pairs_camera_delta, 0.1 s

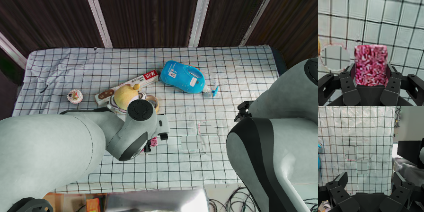R 240 85 566, 1 39 92, 3 92 -39, 85. L -54 143 824, -1 41 91, 16 90 -40, 56. Camera 872, 0 -42 -91

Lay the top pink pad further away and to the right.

L: position x=+30 y=-27 z=+11 rotation rx=-0.4 ry=+0.6 rz=+0.1 grip=-40
